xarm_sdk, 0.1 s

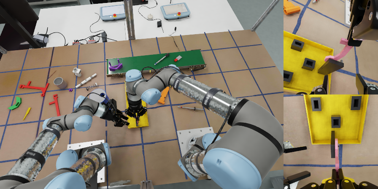R 204 10 158, -41 1 -91, 1 -100 -1, 6. L 204 75 123, -25 -74 -62, -87 -11 48, 47. Camera -36 -11 1019, 42 -3 -91, -11 -99 -2
right.set_servo_cartesian([203.7, 10.0, 158.0, -179.3, 24.0, 0.6])
right.set_gripper_position(59)
left.set_servo_cartesian([203.8, 75.0, 123.2, 142.4, -38.3, -57.2])
left.set_gripper_position(452)

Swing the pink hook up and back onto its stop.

right.set_servo_cartesian([184.8, 9.5, 156.8, -179.1, 11.6, 0.2])
right.set_gripper_position(2)
left.set_servo_cartesian([203.9, 75.0, 123.2, 142.4, -38.3, -57.2])
left.set_gripper_position(455)
